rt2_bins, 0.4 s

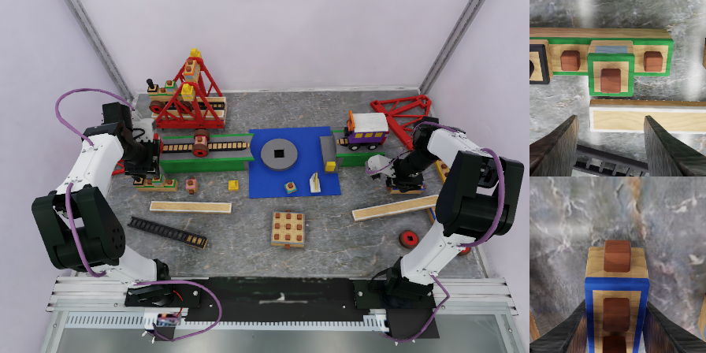R 312 -385 35, 2 18 -98, 100 -1 2, 31. L 320 371 108, 35 0 -94, -1 -100 -1, 39. Camera -110 4 850, 49 3 -87, 1 -100 -3

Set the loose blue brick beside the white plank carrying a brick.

0 128 128 128 128 129 128 202 128 128 128 128 128 128 140
